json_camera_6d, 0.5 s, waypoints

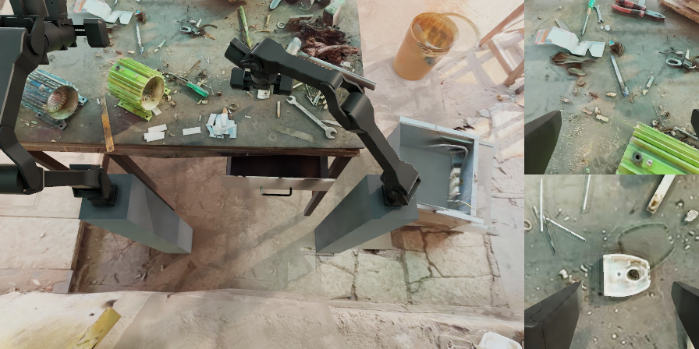R 2 -278 1023, 3 0 100, 99 13 -3, 57. L -456 -366 802, 1 -51 86, 100 1 0, 86. Camera 920, 1 -34 -94
{"right": {"position": [0.002, -0.278, 1.023], "rotation": [0.126, -0.992, -0.006, 0.992, 0.126, -0.028], "gripper": 0.057}, "left": {"position": [-0.456, -0.366, 0.802], "rotation": [0.005, -0.860, -0.510, 1.000, 0.008, -0.005], "gripper": 0.086}}

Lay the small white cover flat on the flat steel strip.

{"right": {"position": [0.006, -0.273, 1.058], "rotation": [0.110, -0.994, 0.027, 0.994, 0.110, -0.019], "gripper": 0.052}, "left": {"position": [-0.456, -0.366, 0.802], "rotation": [0.004, -0.860, -0.511, 1.000, 0.008, -0.005], "gripper": 0.086}}
